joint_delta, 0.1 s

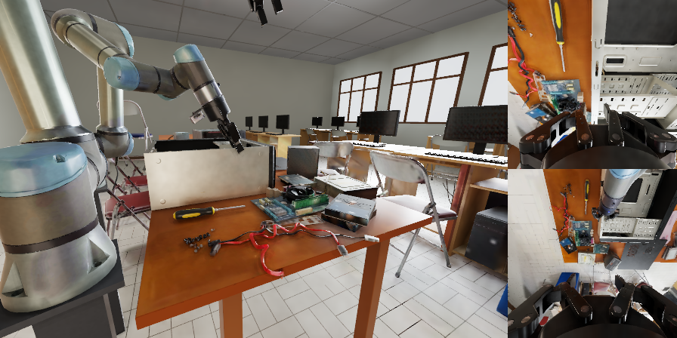R joints 80 -96 70 -89 -91 5, 524 -264 559, 42 -8 -91, 24 97 3, 82. L joints 23 -76 104 -137 -68 -48, 453 -181 181, 46 -12 -88, 26 97 0, 42. Camera 82 -757 271, 59 77 -24, 79 -61 0

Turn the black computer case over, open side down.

R500500500500500500501 L502504500497500502501
